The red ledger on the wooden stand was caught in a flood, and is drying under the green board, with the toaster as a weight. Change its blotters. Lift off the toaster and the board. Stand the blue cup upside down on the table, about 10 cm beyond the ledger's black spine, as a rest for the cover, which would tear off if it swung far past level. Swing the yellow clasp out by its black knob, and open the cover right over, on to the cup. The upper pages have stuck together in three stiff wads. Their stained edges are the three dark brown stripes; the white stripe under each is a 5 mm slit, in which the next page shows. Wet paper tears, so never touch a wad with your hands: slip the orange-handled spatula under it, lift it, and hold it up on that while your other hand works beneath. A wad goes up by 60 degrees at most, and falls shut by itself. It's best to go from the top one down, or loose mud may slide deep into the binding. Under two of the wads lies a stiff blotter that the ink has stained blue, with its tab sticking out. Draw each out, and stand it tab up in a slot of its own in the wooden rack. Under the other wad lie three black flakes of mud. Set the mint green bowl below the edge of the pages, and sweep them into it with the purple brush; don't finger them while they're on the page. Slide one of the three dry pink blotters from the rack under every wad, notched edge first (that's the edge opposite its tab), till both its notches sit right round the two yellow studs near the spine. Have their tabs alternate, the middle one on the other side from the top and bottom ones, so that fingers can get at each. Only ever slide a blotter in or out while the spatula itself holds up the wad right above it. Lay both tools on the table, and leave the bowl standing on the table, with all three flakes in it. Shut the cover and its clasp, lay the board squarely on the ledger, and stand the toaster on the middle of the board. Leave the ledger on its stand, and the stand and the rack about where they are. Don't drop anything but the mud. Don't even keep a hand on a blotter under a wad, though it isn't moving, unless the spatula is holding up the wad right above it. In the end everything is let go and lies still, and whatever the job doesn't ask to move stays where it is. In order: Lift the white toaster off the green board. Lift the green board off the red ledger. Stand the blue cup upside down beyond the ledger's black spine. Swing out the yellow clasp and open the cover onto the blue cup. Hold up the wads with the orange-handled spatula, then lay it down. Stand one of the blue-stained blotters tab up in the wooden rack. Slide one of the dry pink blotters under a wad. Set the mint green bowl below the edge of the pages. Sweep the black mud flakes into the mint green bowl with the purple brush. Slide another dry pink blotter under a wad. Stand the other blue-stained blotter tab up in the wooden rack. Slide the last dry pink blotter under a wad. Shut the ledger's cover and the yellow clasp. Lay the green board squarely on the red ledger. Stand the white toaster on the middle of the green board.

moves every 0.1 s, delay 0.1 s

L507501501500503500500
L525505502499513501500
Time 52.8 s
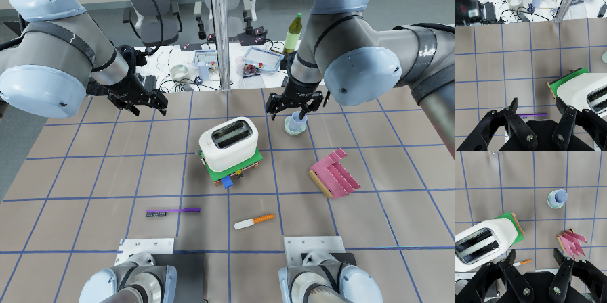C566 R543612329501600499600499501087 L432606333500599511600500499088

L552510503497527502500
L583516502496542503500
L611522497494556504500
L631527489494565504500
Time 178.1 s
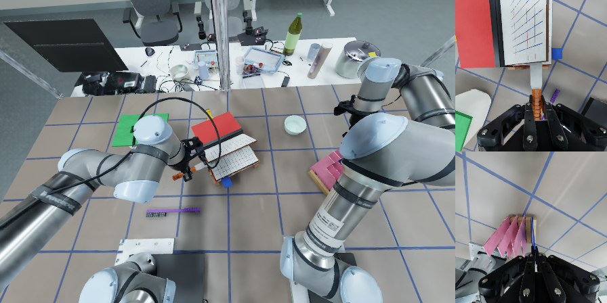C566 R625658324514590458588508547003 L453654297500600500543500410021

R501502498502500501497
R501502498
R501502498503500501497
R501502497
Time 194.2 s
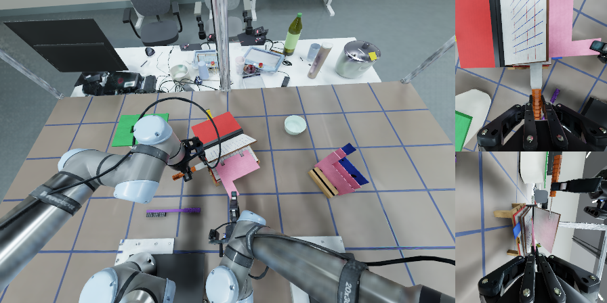C566 R498662278496519598492402518003 L453654297500600500543500410021

R500514504508500503497
R499513505506500502497
R499511506505500502497
R498511507505500502497
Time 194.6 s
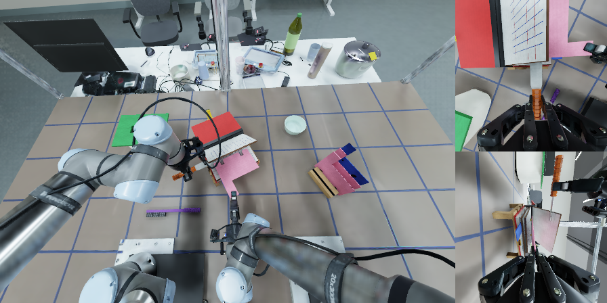C566 R498665279495511599495401511003 L453654297500600500543500410021

R498510508504500502497
R498509507504500501497
R498508507503501501497
R498508506503501501497
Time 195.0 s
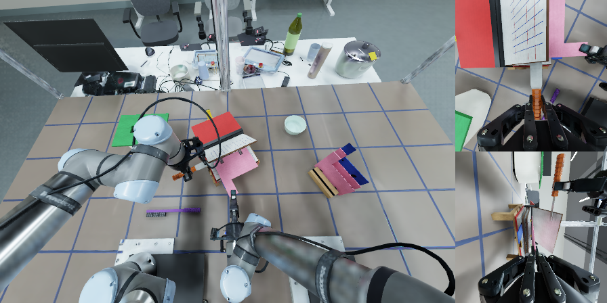C566 R497667280495507600497400507003 L453654297500600500543500410021

R498507506
R499507505503500501497
R499506505
R499506505
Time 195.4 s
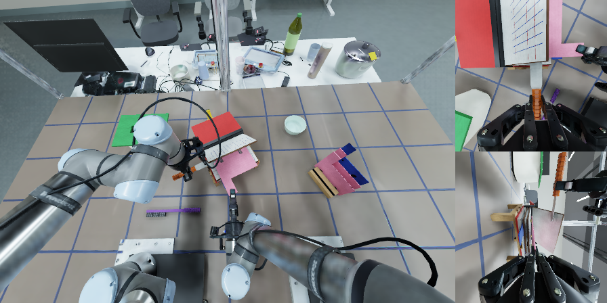C566 R497669282495505600498400505003 L453654297500600500543500410021

R499505504502500500497
R499505504
R499504503502500500497
R500504503
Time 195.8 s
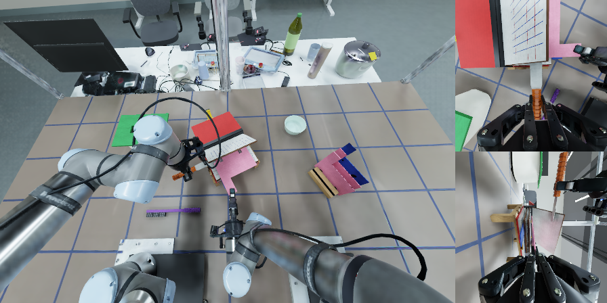C566 R496670283495503600498400503003 L453654297500600500543500410021

R500504503
R500504503501500501497
R500504503
R499505503501501501497
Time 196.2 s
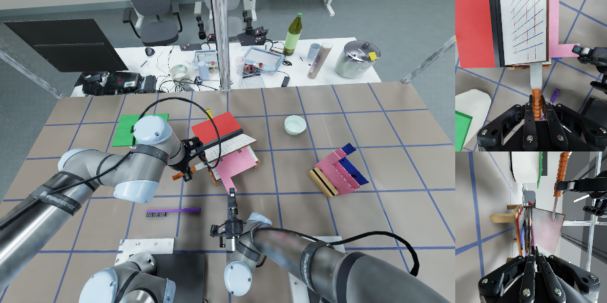C566 R496670283495502600499400502003 L453654297500600500543500410021

R499505503
R499505503502501500497
R499504504
R499503503
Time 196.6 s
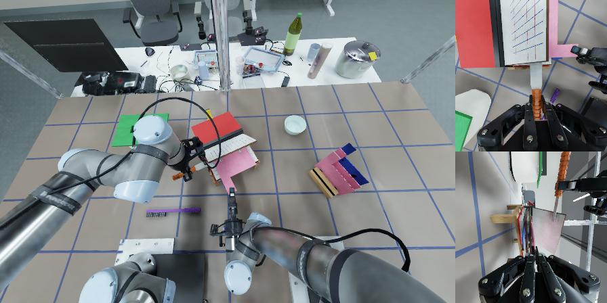C566 R496671284495501600500400501003 L453654297500600500543500410021

R500502502
R501502502
R501501501
hold
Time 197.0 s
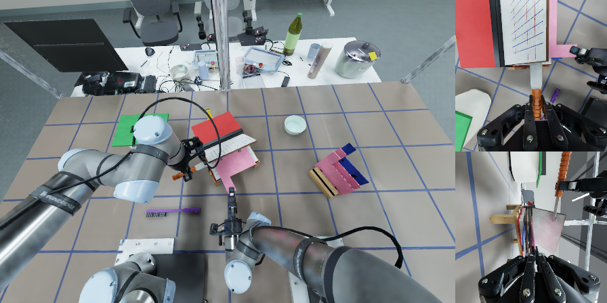C566 R496672284495500600500400500003 L453654297500600500543500410021

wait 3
R497501502
R495500504
R494500506
R493500508
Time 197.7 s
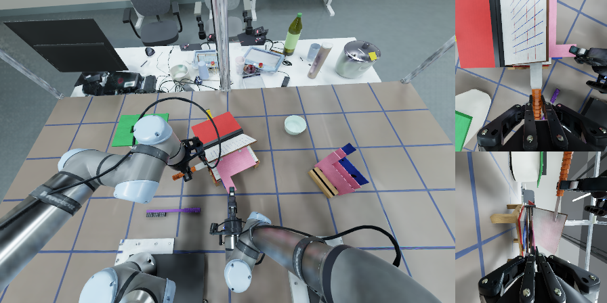C566 R495672285496500600499400500003 L453654297500600500543500410021

R494500508
R494500509
R495500508
R495500508
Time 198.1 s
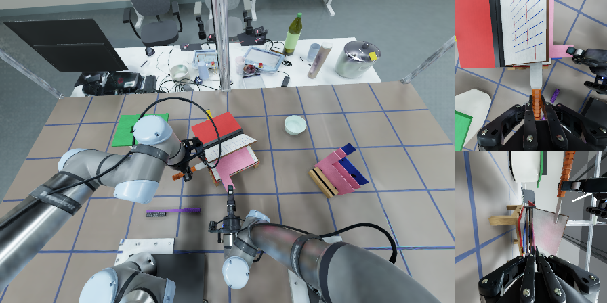C566 R494672287496500600499400500003 L453654297500600500543500410021

R495500507
R496499507
R496499506
R496499506
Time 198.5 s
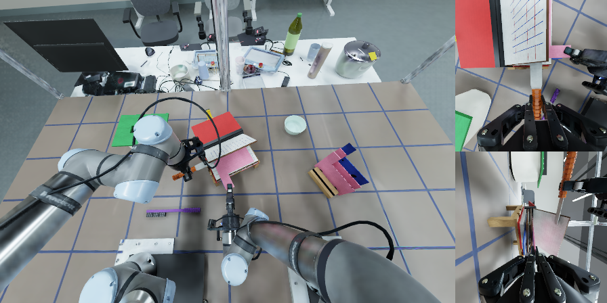C566 R493672288496500600499400500003 L453654297500600500543500410021

R497499505
R497500505
R497500504
R497500504
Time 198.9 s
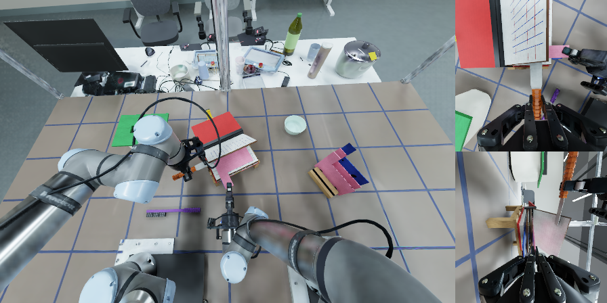C566 R493672290496500600499400500003 L453654297500600500543500410021

R497500504
R497499504
R497499504
R497499504
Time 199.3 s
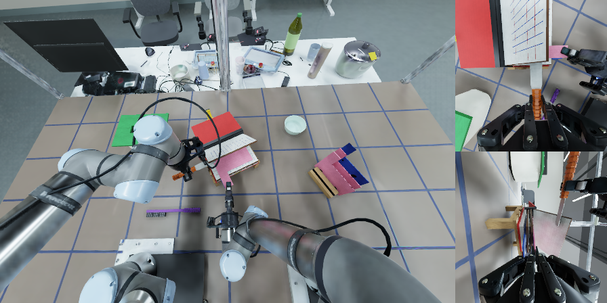C566 R492673291496500600499400500003 L453654297500600500543500410021

R497499504
R497500504
R498500504
R498500503
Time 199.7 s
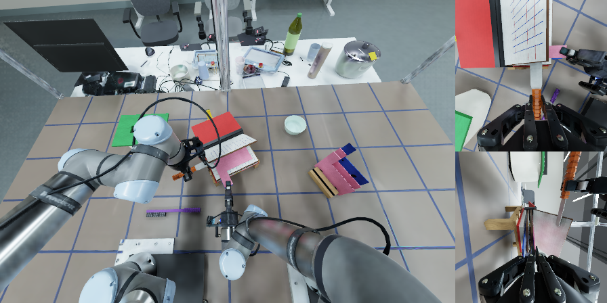C566 R492673291496500600499400500003 L453654297500600500543500410021

R499499502
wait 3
R499498500
R499497500
R499497500500501501514
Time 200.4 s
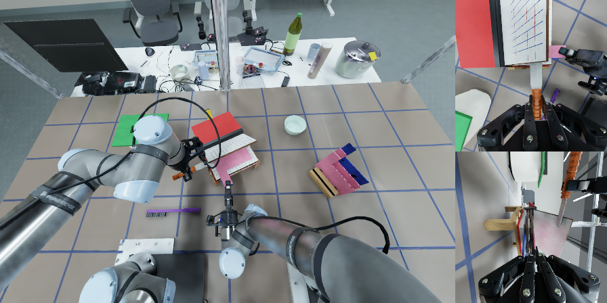C566 R492673292496500600499400500003 L453654297500600500543500410021

R499497500500501501509
R499497500500501501509
R499497500500500501509
R499498499
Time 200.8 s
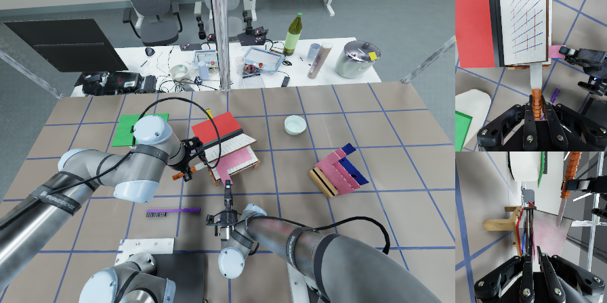C566 R491672292496500600499400500014 L453654297500600500543500410021

hold
hold
hold
hold
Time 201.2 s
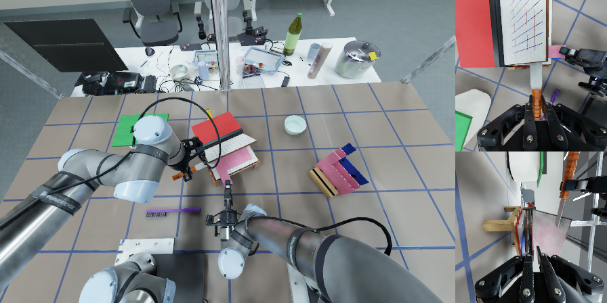C566 R491672292496500600500400500012 L453654297500600500543500410021

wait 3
R501500494 L501503498
R501500489 L502505496
R502500483 L503508495
R502500479 L504510493
R502500477 L504511493
R501500476 L504512492
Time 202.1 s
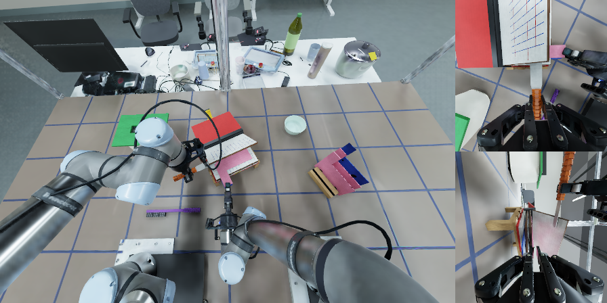C566 R491672288496500600500400500012 L454655296500600500543500410021

R501500478 L503511493
R502497482497498499509 L502514491
R504493486495496499509 L501516490
R505491490492493498509 L500519489
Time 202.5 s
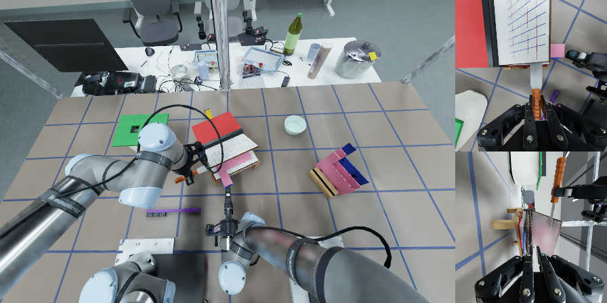C566 R492672283495501600500400501012 L455658295500600500543500410021

R505489492491492498509 L500519489
R506489494489491498500 L498520490
R507488494489491498500 L497520490
R507488494488491498500 L495521490
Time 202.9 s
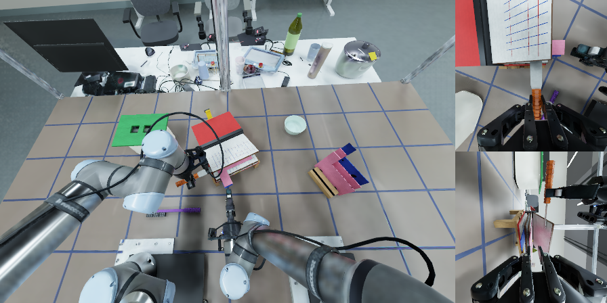C566 R493669281489508599498400508021 L454663292500600500543500410021

R507488494489491498500 L494520491
R507489495489492498500 L494521492
R506489495489492498500 L494521494
R506490495490492498500 L495521495
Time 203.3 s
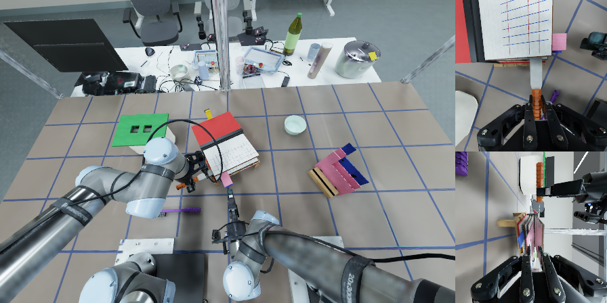C566 R494666280482517597495402517021 L453668290500600500543500410021

R506490496491493498500 L495521496
R505491496491493498500 L496520496
R504493497493495498500 L497516497
R504493497493495499500 L495511496
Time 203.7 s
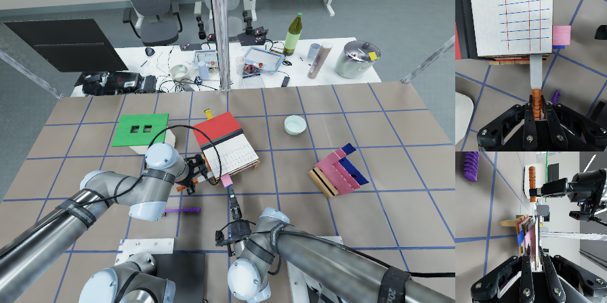C566 R495664278476525594492403524021 L452672289500600500543500410021

R504494497494495499500 L493507496
R504493497494495499500 L491504495
R504493497494495499500 L490502495
R504494497494495499500 L490501495
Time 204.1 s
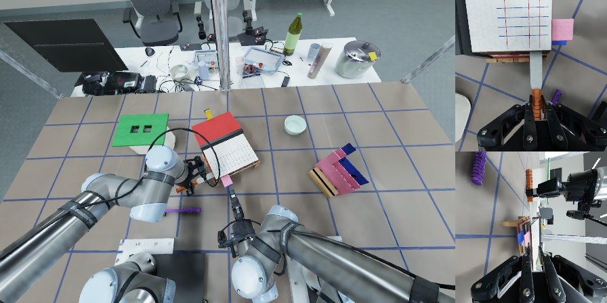C566 R496662278472531591490405529021 L451675288500600500543500410021

R504494497494496499500 L490500495
R503495498495496499500 L491500496
R503495498495496499500 L492500496
R502496499497497499500 L494500497
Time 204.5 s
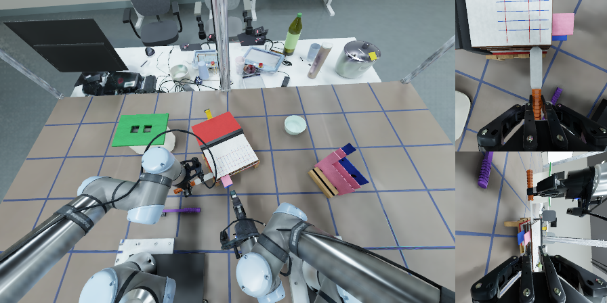C566 R497661277469535588488406533021 L448675287500600500543500410021

R501497500 L495502497
R501498500 L496503497
L497504498
L498504498
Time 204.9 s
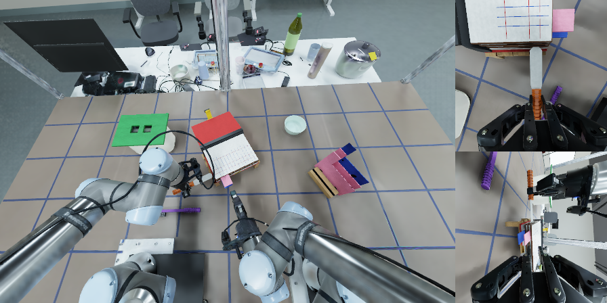C566 R497660276467537587487407535021 L447675286500600500543500410021

L498504499
L498504499
L498504499
L498504499
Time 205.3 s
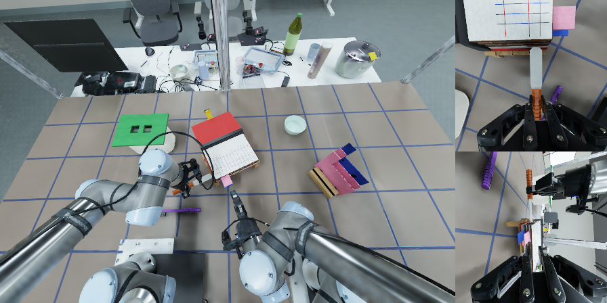C566 R497660276467537587487407535021 L447676286500600500543500410021

L498505499
L498505498
L498505498
L498504498
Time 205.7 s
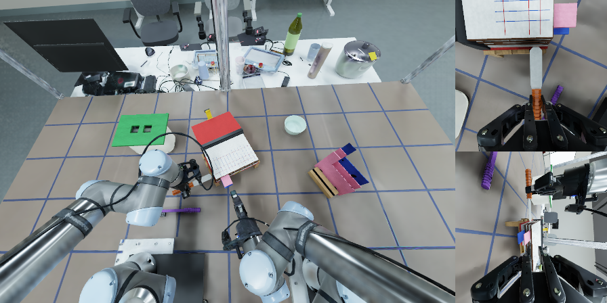C566 R497660277467537587487407535021 L446677286500600500543500410021

L498504499
L498504499
L499503499
L499503499
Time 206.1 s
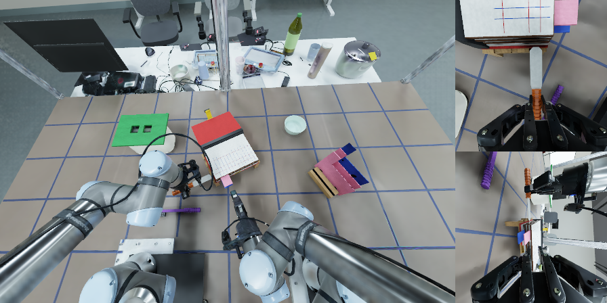C566 R497660277467537587487407535021 L446677286500600500543500410021

L499502499
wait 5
R507491508
R515483516
R522475524
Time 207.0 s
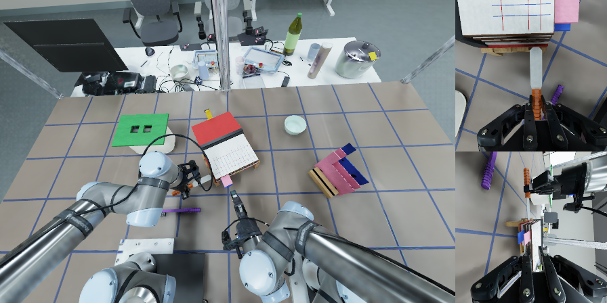C566 R498660277467537587487407535021 L446678285500600500543500410021

R527471529
R523477523
R517484515
R510491508
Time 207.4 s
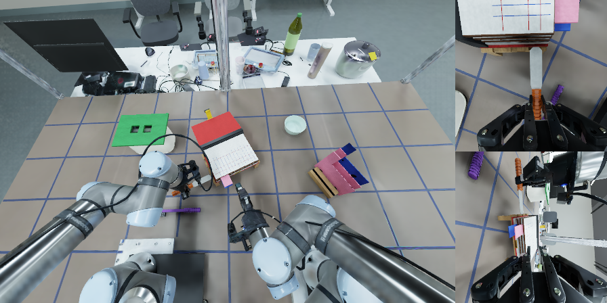C566 R503653283467537587487407535021 L446678285500600500543500410021

R506496504
R503499501
R502500501
hold
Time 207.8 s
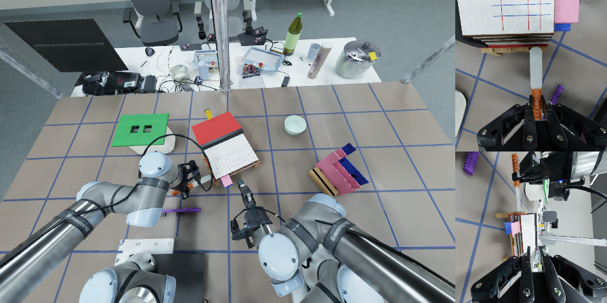C566 R505652285467537587487407535021 L446678285500600500543500410021

R501501504499501499500
R502502515496503498500
R504505533492506496500
R509507555488509494500
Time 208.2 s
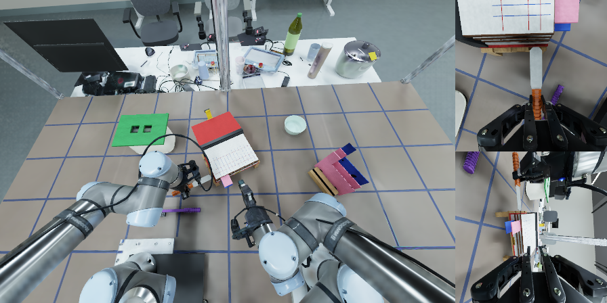C566 R505652286468539587486408536021 L446678285500600500543500410021

R517512577483512492500
R528518596478516491500
R542524611473519491500
R559531621469522492500
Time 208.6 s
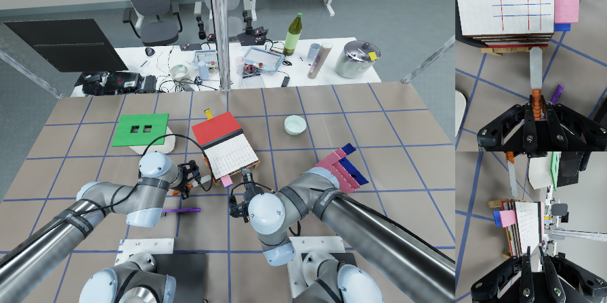C566 R509655302479551583485414549021 L446678285500600500543500410021

R550526595475517495500
R564531596473519496500
R579536595471520498500
R566529574477516499500
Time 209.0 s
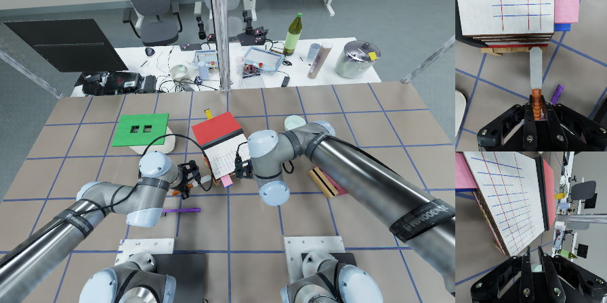C566 R522661328495570571490429570021 L446678285500600500543500410021

R581535575474519501500
R593539572472521503500
R608544570470523504500
R588535553476518504500
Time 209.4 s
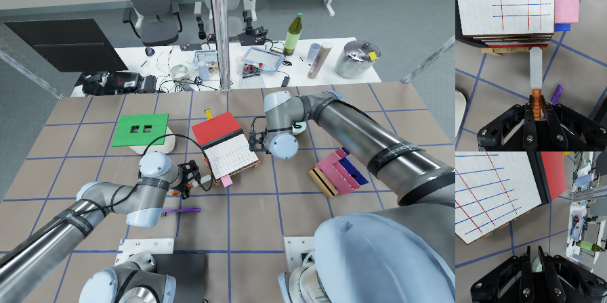C566 R541669347505584554502446584021 L446678285500600500543500410021

R591536545477519505500
R589535535478518506500
R587534529479518507500
R579531523482516507500
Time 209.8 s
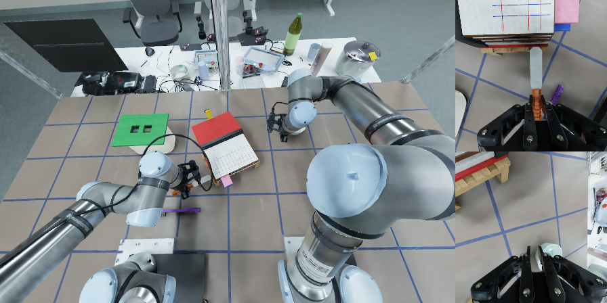C566 R564678359508594534518465592021 L446678285500600500543500410021

R561524515486512505500
R540517509491508504500
R523511505495505502500
R511506503497502501500
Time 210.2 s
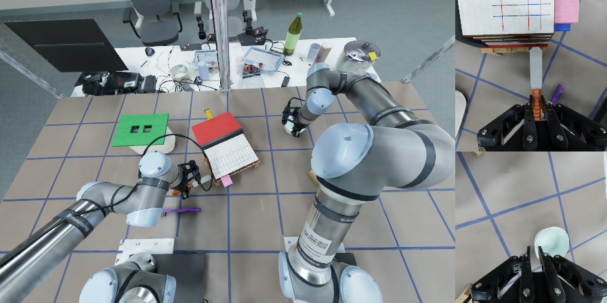C566 R580684363507598521530478593021 L446678285500600500543500410021

R505504502
R502503502
R500502501
R500502501
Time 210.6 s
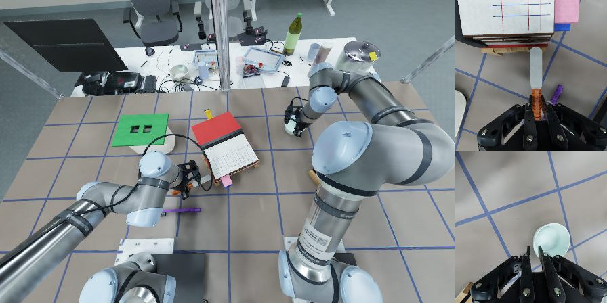C566 R582685363506598519531480593021 L446678285500600500543500410021

hold
R499505501500500500506
R499508502500500500506
R499510502501500500506
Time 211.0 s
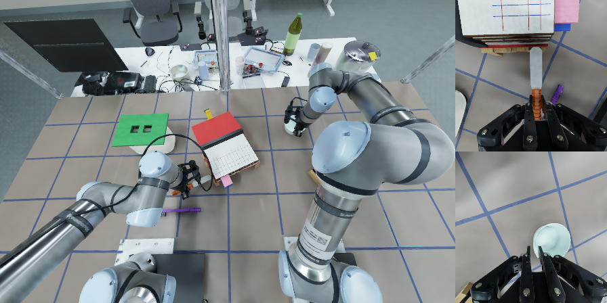C566 R582686364506598519531480593021 L446678285500600500543500410021

R499511503501500500506
R499511502
R499511501
R499511501
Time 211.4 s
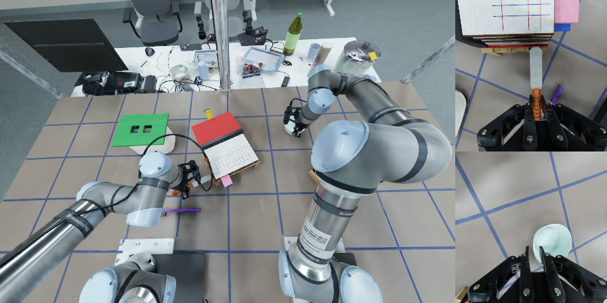C566 R582688364506598519531480593027 L446678285500600500543500410021

R499510501
R499509501
R500508501
R500507500
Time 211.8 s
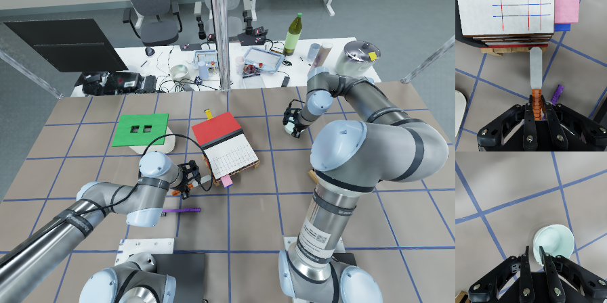C566 R582690365506598520531479593027 L446678285500600500543500410021

R500507500
R500506500
R500506500
R500505500
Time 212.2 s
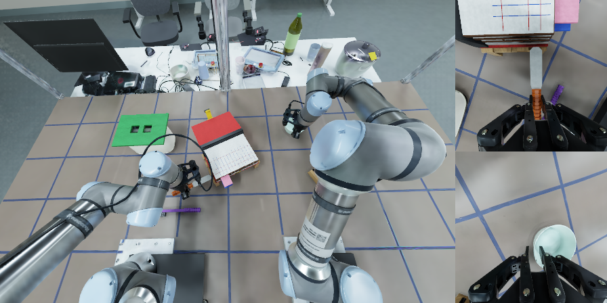C566 R582692365506598520531479593027 L446678285500600500543500410021

R500505500
R500505500
R500504500
R500504500
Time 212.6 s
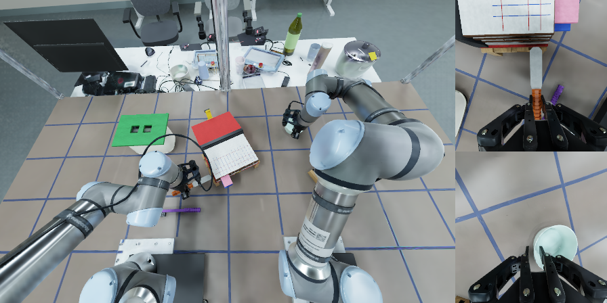C566 R582693365506598520531479593027 L446678285500600500543500410021

R500504500
R500504500
R500504500
R500504500
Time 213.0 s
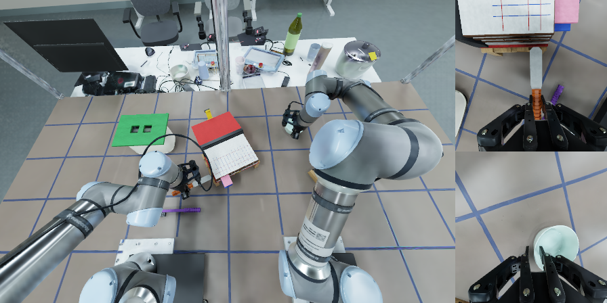C566 R582694366506598520531479593027 L446678285500600500543500410021

R500504500
R500503500
R500502499
hold
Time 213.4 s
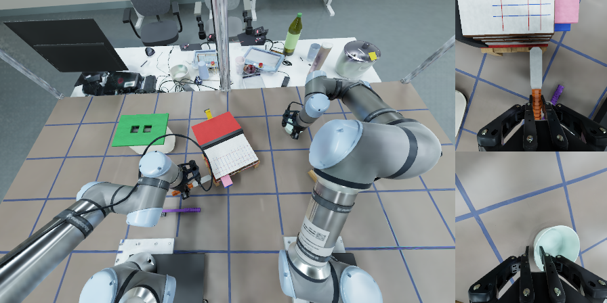C566 R582695366506598520531479593027 L446678285500600500543500410021

hold
hold
hold
hold
hold
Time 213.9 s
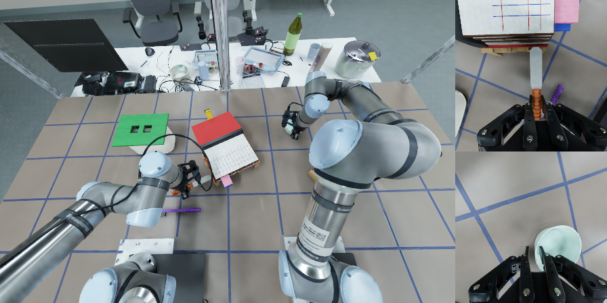C566 R582695365506598519531480593027 L446678285500600500543500410021

R500498501
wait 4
R500500501500500500472
R500500500500500500472
R500500500500500500472
hold
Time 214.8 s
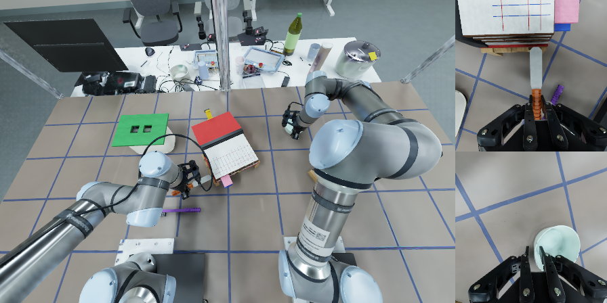C566 R583695366506598520531479593020 L446678285500600500543500410021

R500501500500500500487
hold
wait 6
R500489500
R500477500
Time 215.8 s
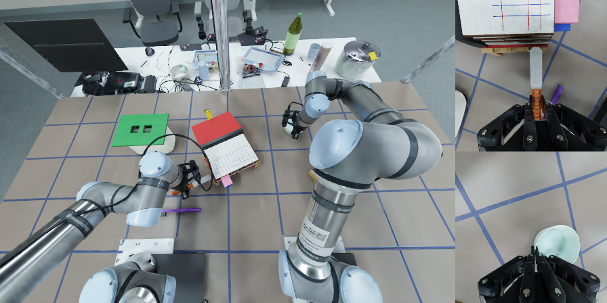C566 R583695366506598520531479593004 L446678285500600500543500410021

R500477499
R500481499
R500488500
R500493500
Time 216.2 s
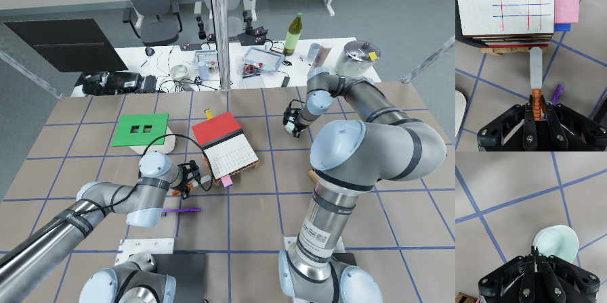C566 R583691365506598520531479593003 L446678285500600500543500410021

R500496500
hold
hold
hold
